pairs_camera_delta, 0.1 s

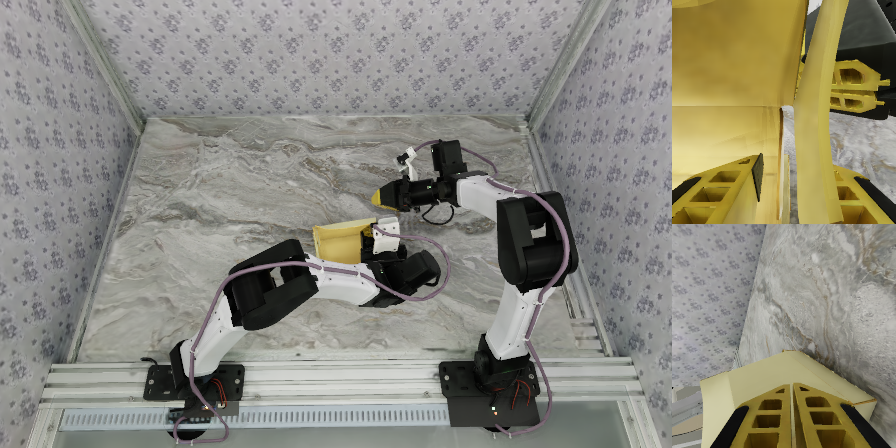R 94 -55 994, -91 13 39, 41 17 90, 0. L 92 14 996, -15 -69 71, 99 -14 7, 23. Camera 942, 0 -52 -86

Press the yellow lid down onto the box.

R: position x=+0 y=+0 z=+0 rotation rx=+0.0 ry=-0.1 rz=+0.0 | L: position x=+1 y=+7 z=-6 rotation rx=+0.1 ry=-0.1 rz=+0.2 grip=+1
